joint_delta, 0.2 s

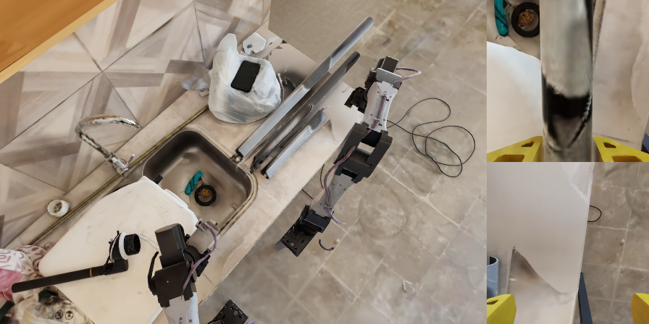R joints -73 114 102 -65 3 9, 119 -649 148, 2 -23 -97, -99 -13 1, 65. L joints -30 71 66 -66 13 50, 209 69 200, 17 -35 -92, -98 -16 -12, 25. Camera 69 30 1071, 23 -25 -94, -74 -67 0

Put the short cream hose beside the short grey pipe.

R500500500500500500501 L421536493542451417475
